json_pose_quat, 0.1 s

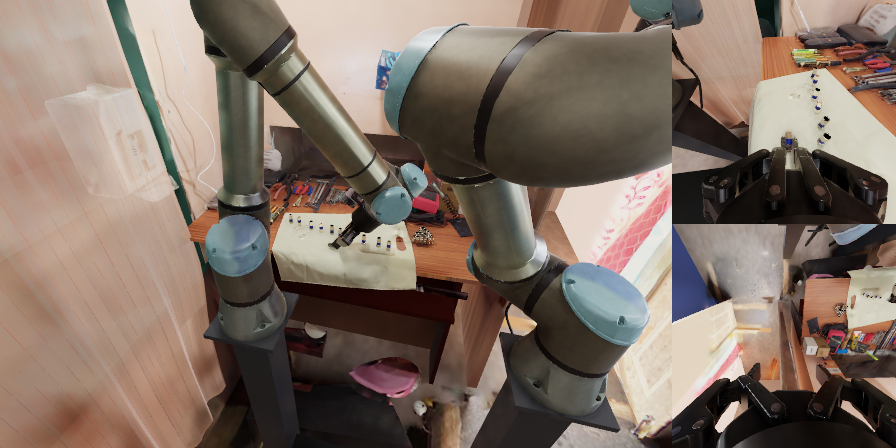R 374 -376 432, 46 0 -89, 2 100 1, 88. L 295 181 27, 9 61 -79, 99 -14 0, 11. Camera -434 2 600, 80 20 -56, 24 -97 -1
{"right": {"position": [0.374, -0.376, 0.432], "rotation": [0.237, 0.011, 0.971, 0.004], "gripper": 0.088}, "left": {"position": [0.295, 0.181, 0.027], "rotation": [0.213, -0.712, -0.622, -0.246], "gripper": 0.011}}

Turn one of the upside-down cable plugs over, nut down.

{"left": {"position": [0.293, 0.181, 0.025], "rotation": [0.232, -0.704, -0.615, -0.269], "gripper": 0.000}}
